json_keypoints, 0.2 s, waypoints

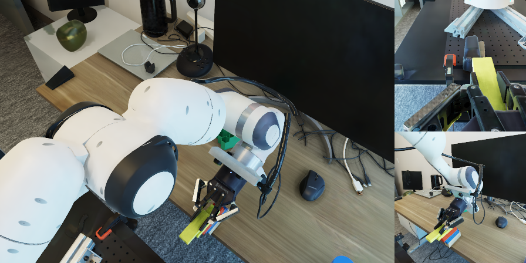R 444 -58 122, -92 -3 -39, -4 100 2, 29. Camera 204 -279 887, 46 43 -78, 69 -73 0
{"arm": {"points": [554.9, -54.6, 168.6, 445.2, -82.1, 121.6, 443.4, -33.1, 122.7]}}

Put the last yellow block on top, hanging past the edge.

{"arm": {"points": [555.4, -54.9, 171.2, 444.8, -76.2, 127.0, 443.4, -44.4, 126.7]}}
